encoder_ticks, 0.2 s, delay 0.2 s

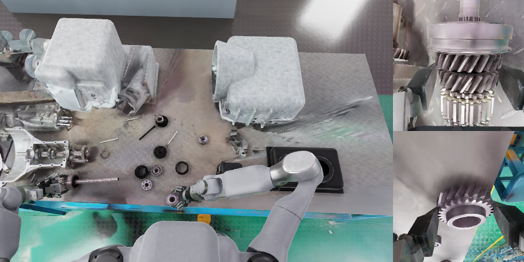R joints -149 -58 83 121 -110 22 0, 252 98 12, -5 60 -80, -100 -10 -1, 59. L joints 142 -17 -92 -81 -11 -34 51, 311 616 32, 42 -29 -86, -91 -12 -41, 64. Camera 77 -33 1231, 41 2 -91, 4 -100 -1
353,1383,2994,3420,799,2296,2044,59,3663,1856,1003,1127,1925,1660,2627,64

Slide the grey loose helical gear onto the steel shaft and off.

378,1423,3029,3453,904,2332,2040,18,3653,1843,978,1118,1916,1668,2669,22
